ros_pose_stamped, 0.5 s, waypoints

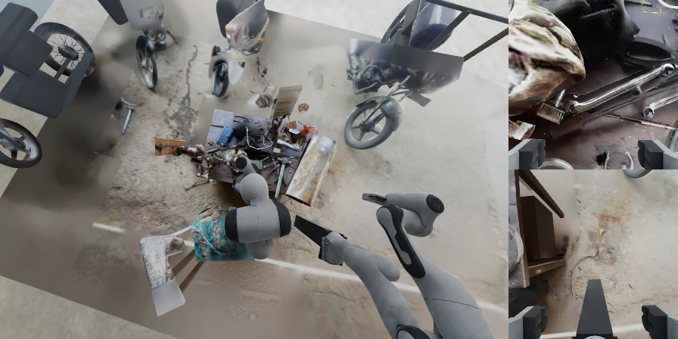R 326 -303 303, -2 0 -100, 0 -100 0, 78. L 341 463 109, 13 -9 -99, 29 -95 12, 73. Camera 165 371 1144, 16 5 -99, 29 -96 0
right_pose: {position: {x: 0.3255, y: -0.3032, z: 0.3027}, orientation: {x: -1.000, y: 0.000, z: 0.008, w: 0.002}}
right_gripper: {position: 0.0780}
left_pose: {position: {x: 0.3414, y: 0.4631, z: 0.1088}, orientation: {x: 0.985, y: 0.152, z: 0.059, w: 0.052}}
left_gripper: {position: 0.0735}

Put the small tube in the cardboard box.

left_pose: {position: {x: 0.2915, y: 0.5613, z: 0.0775}, orientation: {x: 0.996, y: 0.054, z: 0.072, w: 0.017}}
left_gripper: {position: 0.0757}
